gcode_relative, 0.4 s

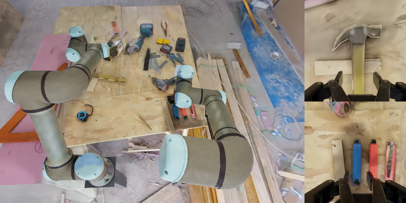R 363 -196 99, -1 0 -100, 10 -100 0, 40. L 672 373 90, 0 0 -100, 96 -27 -1, 67. Camera -139 -20 1036, 49 -2 -87, -4 -100 0

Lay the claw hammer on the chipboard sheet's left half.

T1 G91 G1 X0.0 Y0.0 Z0.0 A0.0 B0.0 C0.0 S40.9
T2 G91 G1 X4.0 Y-0.6 Z-48.0 A0.0 B0.0 C0.0 S66.2
